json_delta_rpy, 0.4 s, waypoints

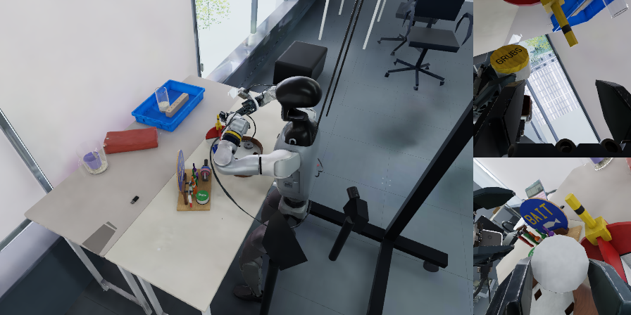R 295 -165 178, 51 85 -17, 56 -47 -68, 40. L 306 -94 218, 61 -69 -40, 78 43 45, 56. Camera -102 813 966, 26 -66 -70, -93 -38 1

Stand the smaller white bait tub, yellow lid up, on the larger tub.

{"right": {"position": {"x": 16.7, "y": 14.5, "z": 19.1}, "rotation": {"roll": 6.0, "pitch": -0.2, "yaw": -0.2}, "grip": 0.00}, "left": {"position": {"x": -6.4, "y": -8.4, "z": 2.8}, "rotation": {"roll": 0.3, "pitch": -0.8, "yaw": -3.6}}}
